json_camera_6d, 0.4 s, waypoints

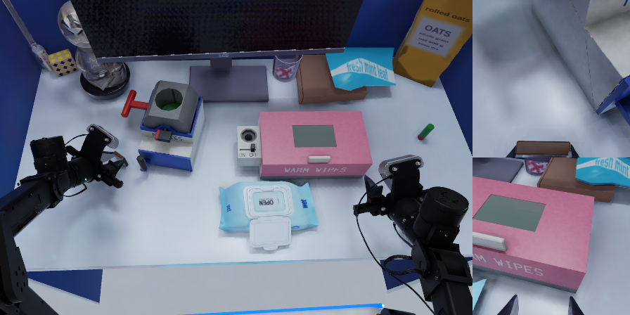R 296 43 769, -21 -54 81, 97 -19 13, 35. L -300 3 908, 42 -26 87, 82 53 -24, 33. Camera 851, 2 -46 -89
{"right": {"position": [0.296, 0.043, 0.769], "rotation": [-0.081, -0.820, -0.567, 0.974, -0.187, 0.130], "gripper": 0.035}, "left": {"position": [-0.300, 0.003, 0.908], "rotation": [0.397, -0.810, -0.432, 0.816, 0.527, -0.238], "gripper": 0.033}}

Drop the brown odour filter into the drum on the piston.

{"right": {"position": [0.296, 0.043, 0.769], "rotation": [-0.081, -0.820, -0.567, 0.974, -0.186, 0.130], "gripper": 0.035}, "left": {"position": [-0.298, -0.012, 0.881], "rotation": [0.395, -0.811, -0.431, 0.817, 0.525, -0.239], "gripper": 0.021}}
